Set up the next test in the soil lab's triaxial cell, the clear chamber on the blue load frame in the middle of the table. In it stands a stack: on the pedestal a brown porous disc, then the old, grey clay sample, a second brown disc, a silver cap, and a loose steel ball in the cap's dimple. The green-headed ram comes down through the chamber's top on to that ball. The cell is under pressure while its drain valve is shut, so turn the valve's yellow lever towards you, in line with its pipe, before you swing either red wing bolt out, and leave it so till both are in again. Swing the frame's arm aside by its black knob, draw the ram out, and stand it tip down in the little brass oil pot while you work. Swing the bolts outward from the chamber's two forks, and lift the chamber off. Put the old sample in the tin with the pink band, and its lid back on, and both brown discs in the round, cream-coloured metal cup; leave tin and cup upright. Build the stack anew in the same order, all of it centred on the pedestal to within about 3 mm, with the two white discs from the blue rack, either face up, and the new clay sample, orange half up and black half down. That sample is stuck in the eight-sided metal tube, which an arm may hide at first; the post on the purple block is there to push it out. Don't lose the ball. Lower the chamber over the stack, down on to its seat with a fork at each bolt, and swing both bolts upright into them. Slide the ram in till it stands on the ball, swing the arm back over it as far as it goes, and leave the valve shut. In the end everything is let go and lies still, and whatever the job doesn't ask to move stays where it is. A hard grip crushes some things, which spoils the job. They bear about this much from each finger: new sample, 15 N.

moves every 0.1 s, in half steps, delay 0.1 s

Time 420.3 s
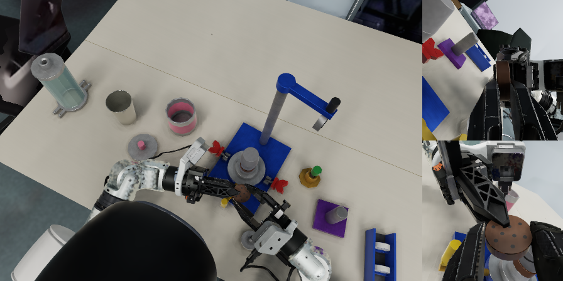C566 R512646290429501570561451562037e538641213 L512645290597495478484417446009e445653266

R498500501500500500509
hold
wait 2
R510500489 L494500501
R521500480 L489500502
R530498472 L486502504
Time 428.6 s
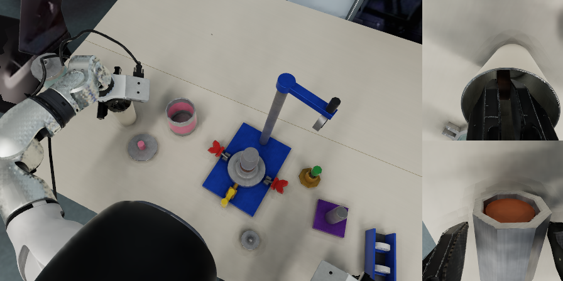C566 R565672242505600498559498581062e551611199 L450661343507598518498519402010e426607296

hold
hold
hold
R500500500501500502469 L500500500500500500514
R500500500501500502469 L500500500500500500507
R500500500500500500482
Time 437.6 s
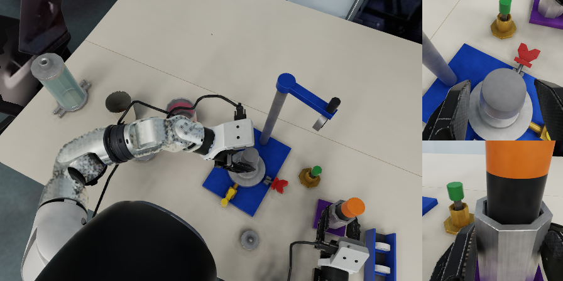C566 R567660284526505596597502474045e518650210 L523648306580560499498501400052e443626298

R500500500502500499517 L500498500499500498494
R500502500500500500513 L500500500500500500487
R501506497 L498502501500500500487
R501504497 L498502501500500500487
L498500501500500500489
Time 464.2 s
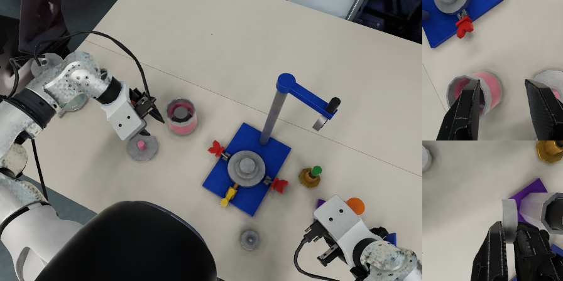C566 R551647272482590539580491559010e555608210 L472643318555582484424542450038e421605293

R452480529522506543500 L545486463493526474500
R451480530522506543500 L544486464493526474506
R452484529521506541500 L544486464493526474500
R451486528521506541500 L542486465492524475505
R453488527519506542500 L541486463492524475500
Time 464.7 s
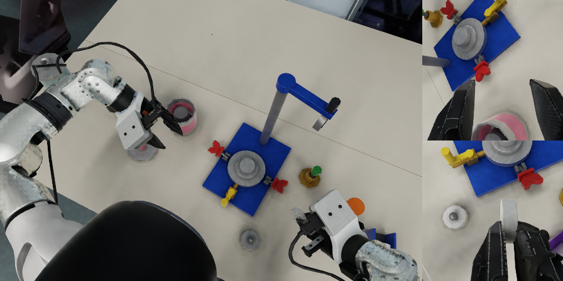C566 R539644278456573552582510556010e554617211 L480641310564570468424553463045e424610295

R451488528519504542500 L541486463492524475505
R451488528519504542500 L539484464493524474500
R451488528521504541500 L540484466496518470500
R450488526520504544500 L542484465497512469500
R450488526521504541500 L542484465500504465500
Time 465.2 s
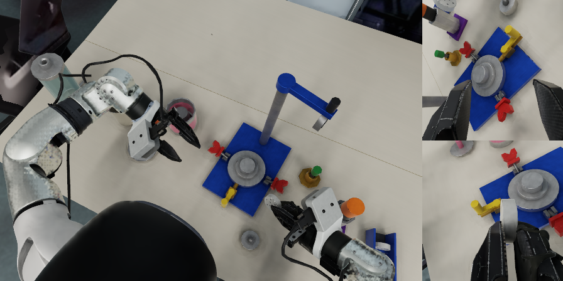C566 R527643284438547562578529556010e549629212 L488640303569556455429565472050e429615297

R450488526521504541500 L541486463501500464500
R467490518514502527500 L528488473501500476500
R472492515511502526500 L528486476503500477500
R468496513510500524500 L529486478503500477500
R463494513512500528500 L528488476500498477500
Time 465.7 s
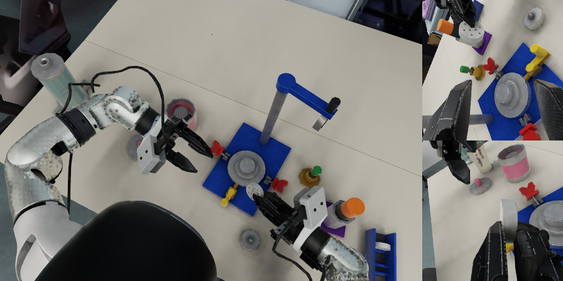C566 R519642288431523569571541557010e542637213 L495640297579542455443577471050e428619296

R475496508508500516500 L518488484501500483500
R479496508507500515500 L515490486501500486500
R480496505507500515500 L516490488501500486500
R478496506508500516500 L514490484499500487500
R478498506507498515500 L515490486499500487500
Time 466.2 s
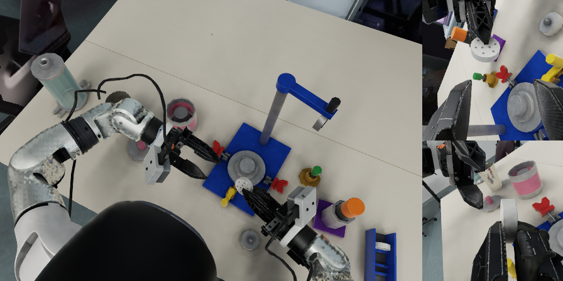C566 R515641291430510571566547559010e537642214 L499639294584533457452583471050e428622294

R478498506506498513500 L515490486499500487500
R475498506506498513500 L515490486499500487500
R478496502505498511500 L510490489501500490500
R484496501504496507500 L506492491500500493500
R489498497 L503492493
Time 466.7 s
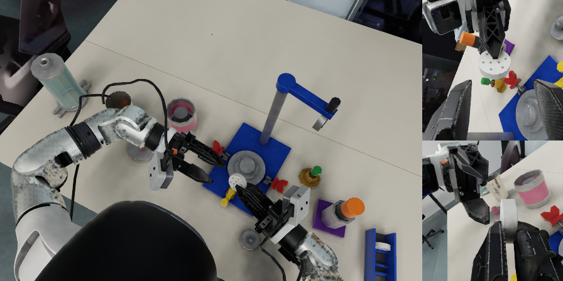C566 R512641292430502572562551560010e534644215 L501639293586528458458586471050e428624294

R489498497 L501492494
R488494496 L502492496
R488496496 L502492496
R491496496 L501494497
R493494497 L501494497
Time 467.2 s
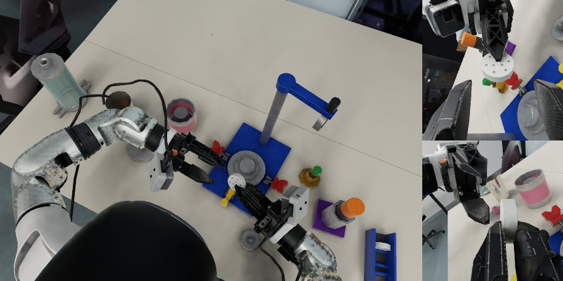C566 R512641292430501571562551560010e534644215 L501639292586527458459587472050e428624293

R496496498 L502496499
R497498499
hold
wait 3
L513504494502502503500
L523508488505502504500
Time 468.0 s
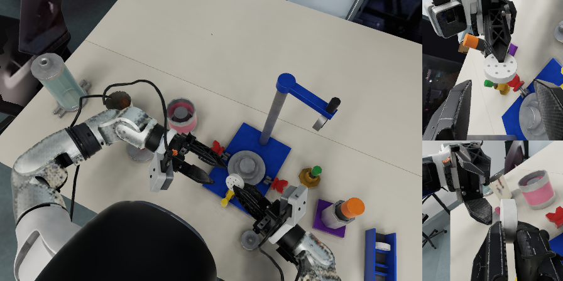C566 R511641292429500570561551561010e534644215 L502638292587526457460587471050e428624293

L527514483506504506500
L517514490506502506500
L515510493505502504500
L514510492505502504500
L515512491505504504500
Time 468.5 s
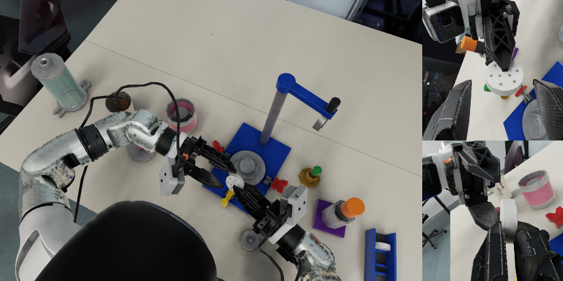C566 R511641292429500570561551561010e534644215 L506639290586528457458587473050e430626294

L514512492506504506500
L514512492506502506500
L513512494504502507500
L509510492
L504508495
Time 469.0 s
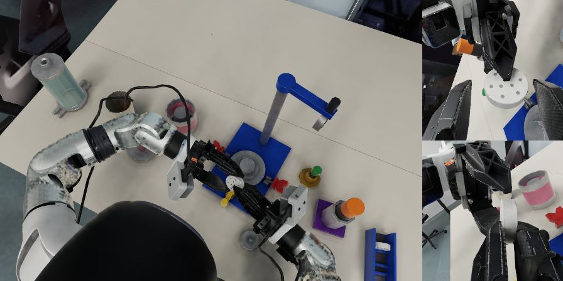C566 R511641292429500570561551561010e534644215 L509640288584531456456586476050e433626295

L500508500
L500506500
L500506500
L500506500
hold
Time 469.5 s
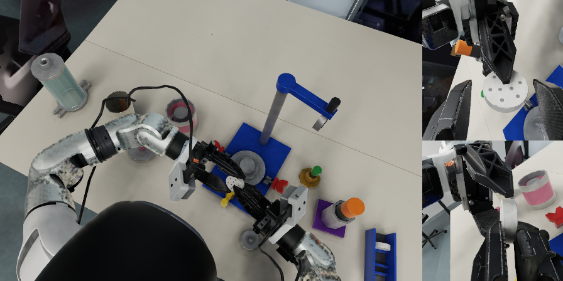C566 R511641292429500570561551561010e534644215 L510640288584531455455586476050e433627295

hold
hold
hold
L500500500500500500494
L500498500500500500494
L500498500500500500487
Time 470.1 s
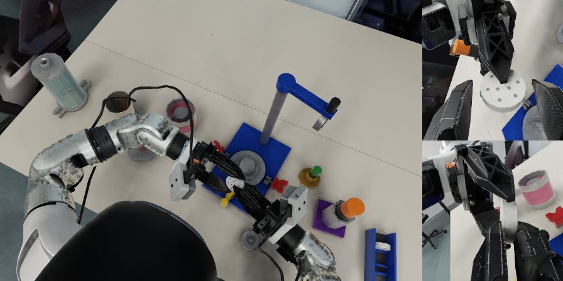C566 R511641292429500570561551561010e534644215 L510641288584532455454586477047e433627295

L500498500500500500487
L499498498500500500487
L499498498500500500490
L499500498500500500491
L499500498499500498494
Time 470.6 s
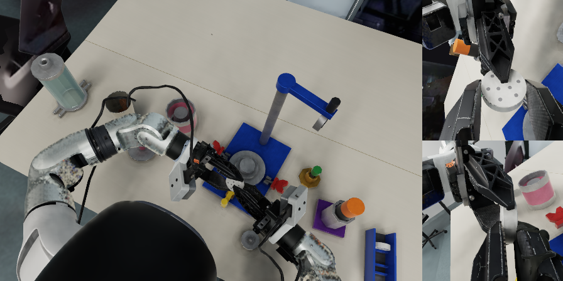C566 R511641292429500570561551561010e534644215 L510641288584533456454586477034e433626295

R500500500500502500515 L499500498499500498494
R500498500500502500515 L500500500499500498504
R500498500500500500510
hold
hold
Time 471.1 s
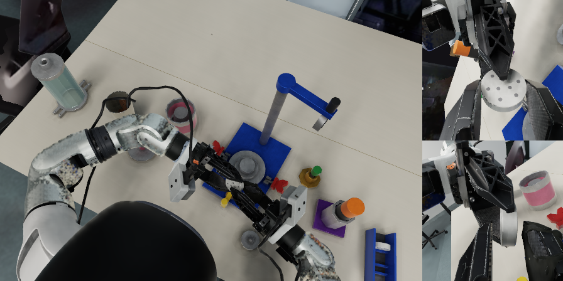C566 R511640292429499570560551561024e534644215 L509641288584532455455586477034e433627295

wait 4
R511500491
R522500479
R528500469
R527498467
R530498472502504496500
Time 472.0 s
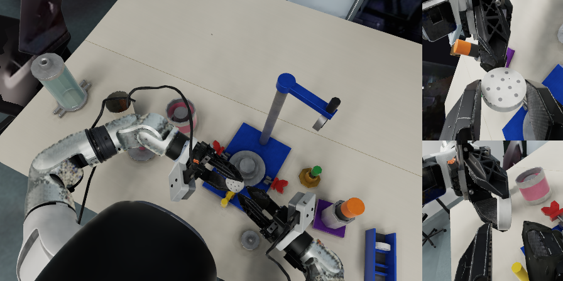C566 R515641289429501571561551560024e535643212 L510641288584532456455586477034e433627295

R533498477500510493500
R534498479500514488507 L497498502
R532496480502514487507 L492496502
R536500482501516486507 L489494505
R536500482501516486500 L487494506
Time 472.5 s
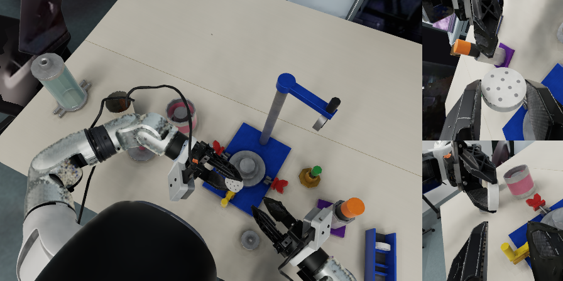C566 R522641284435506576569548555031e535641205 L509641288584532456455586477034e433627295

R536502482501516486505 L496500509489490502500
R538502481501516486500 L504510514479478504500
R539502483499516484505 L510514517470470504500
R541504482499518484500 L510512517469468503500
R541504482499518484506 L512512519469468503500
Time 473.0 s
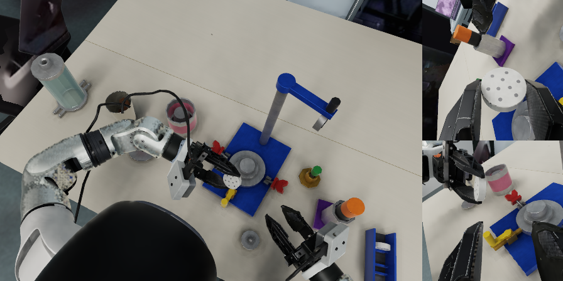C566 R529642280445512582578541547039e535639200 L509643290588529463457581461034e430627293

R541504482499518484500 L512512516469468503500
R541502482499516484505 L513512518469468503500
R540504480498516485500 L514514515469470503500
R542504481497516483505 L512516516469470503500
R541504482498518482500 L511516514470470504500
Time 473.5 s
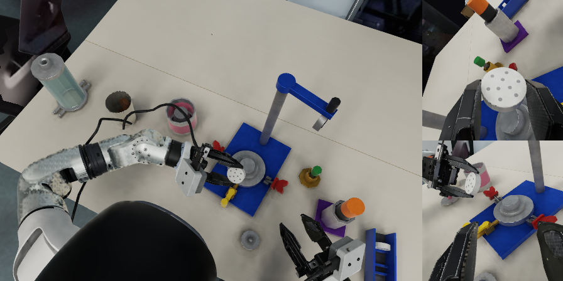C566 R537642276456517588587534537047e534637195 L512645294595525479468568435034e428630290

R543504486498518482506 L512518512468470505500
R543504486499518484500 L512518512468470505500
R544506487498516485500 L512520512467470504500
R545508489498518485500 L512520512467470504500
R549510491496518486500 L512520512467470504500
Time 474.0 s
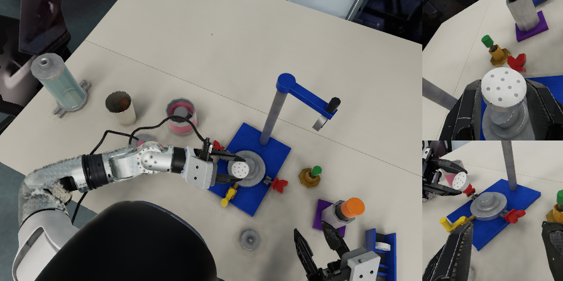C566 R544642273468521592593524527053e533636193 L516648298597524497485550415034e428633288

R550510493496520486500 L511520510468470505500
R549510496495518484500 L509520511468470505500
R550508497497518483500 L510518513470470504500
R550508497497518483500 L510518513470470504500e518528484
R550508497498520485500 L509520511468470505500e521528485
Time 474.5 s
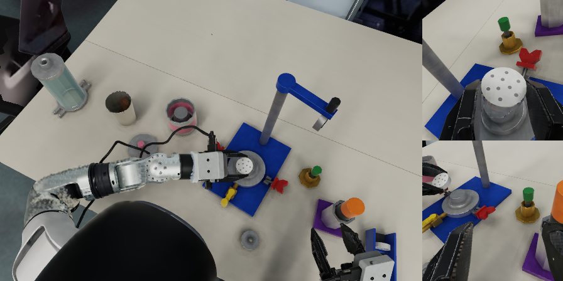C566 R553643273481525595598515516053e533636193 L519652302595528514506528404034e430637286

R536506497498514489500 L504514507480482505500
R533506496496512490500 L502512508483484503500
R533506496496512490500 L506510506483484503500
R533506496496512490500 L508510505482482502500
R526506496498510492500 L504508500488490503500
